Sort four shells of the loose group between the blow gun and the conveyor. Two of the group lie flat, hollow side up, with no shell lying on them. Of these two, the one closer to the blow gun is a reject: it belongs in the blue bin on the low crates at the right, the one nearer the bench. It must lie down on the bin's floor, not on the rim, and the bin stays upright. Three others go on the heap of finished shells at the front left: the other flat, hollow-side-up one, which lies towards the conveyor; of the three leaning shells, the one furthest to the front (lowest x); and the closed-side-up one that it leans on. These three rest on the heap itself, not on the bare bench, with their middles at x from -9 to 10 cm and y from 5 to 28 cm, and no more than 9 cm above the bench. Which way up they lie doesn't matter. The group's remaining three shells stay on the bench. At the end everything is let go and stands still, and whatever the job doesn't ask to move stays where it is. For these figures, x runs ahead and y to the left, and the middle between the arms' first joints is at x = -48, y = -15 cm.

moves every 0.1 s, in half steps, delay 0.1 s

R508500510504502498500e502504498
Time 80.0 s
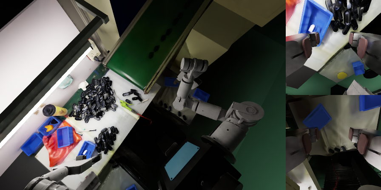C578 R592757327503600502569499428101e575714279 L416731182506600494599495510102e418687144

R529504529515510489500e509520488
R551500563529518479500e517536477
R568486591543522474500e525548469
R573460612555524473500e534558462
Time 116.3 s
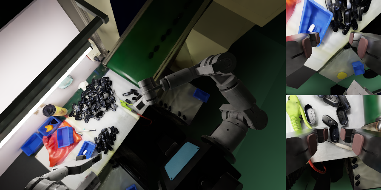C578 R496753293480596518572502569046e586633316 L416731182506600494599495510102e418688144

R500504500
hold
hold
hold
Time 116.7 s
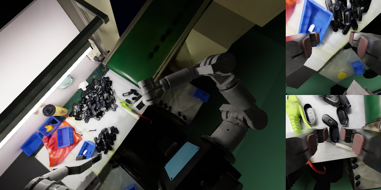C578 R496754293480596518572502569047e586634316 L416731182506600494599495510102e418688144

hold
hold
hold
R500500500500500500477
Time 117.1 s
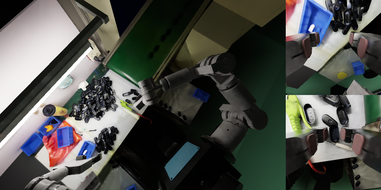C578 R496754293480596518572502569047e586634316 L416731182506600494599495510102e418688144

R502502500500500500480
hold
hold
R500500500500500500505
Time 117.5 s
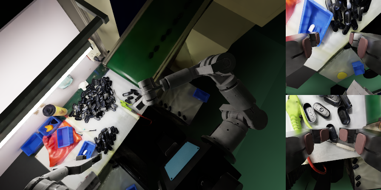C578 R496754292480596517572502569029e586634316 L416731182506600494599495510102e418688144

hold
hold
hold
hold
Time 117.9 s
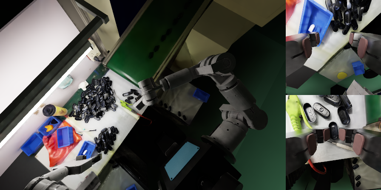C578 R496754292480596517572502569027e586634316 L416731182506600494599495510102e418688144

hold
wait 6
R500488500
R498476502
R498472502
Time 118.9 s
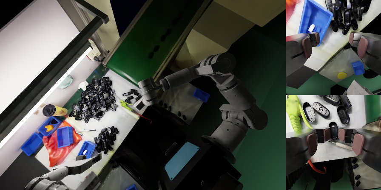C578 R496753292481597517572502569026e586633316 L416731182506600494599495510102e418688144

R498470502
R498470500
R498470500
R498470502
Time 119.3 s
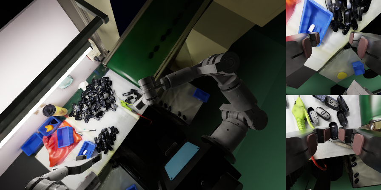C578 R496747292481597517572502569026e587631315 L416731182506600494599495510102e418688144

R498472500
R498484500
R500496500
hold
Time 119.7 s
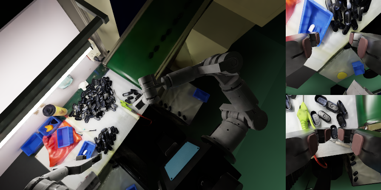C578 R496743292480597517572502569024e588629314 L416731182506600494599495510102e418688144

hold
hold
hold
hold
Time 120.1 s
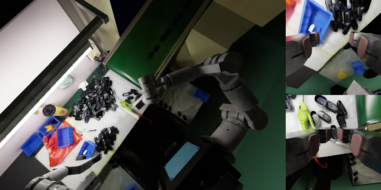C578 R496743292480597517572502569023e588629314 L416731182506600494599495510102e418688144

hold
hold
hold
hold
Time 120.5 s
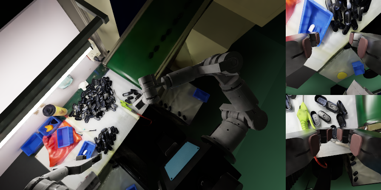C578 R496743292480597517572502569022e588629314 L416731182506600494599495510102e418688144

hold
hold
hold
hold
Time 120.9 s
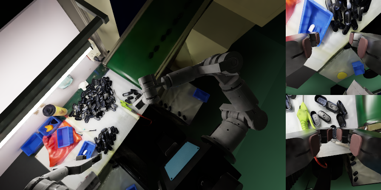C578 R496743292480597517572502569023e588629314 L416731182506600494599495510102e418688144

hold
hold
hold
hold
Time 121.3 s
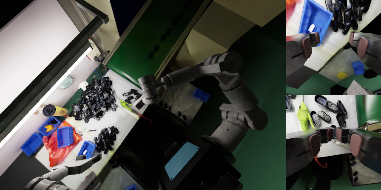C578 R496743292480597517572502569024e588629314 L416731182506600494599495510102e418688144

hold
hold
hold
hold
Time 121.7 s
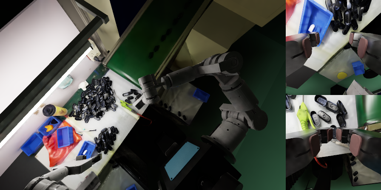C578 R496743292480597517572502569023e588629314 L416731182506600494599495510102e418688144

hold
hold
hold
hold
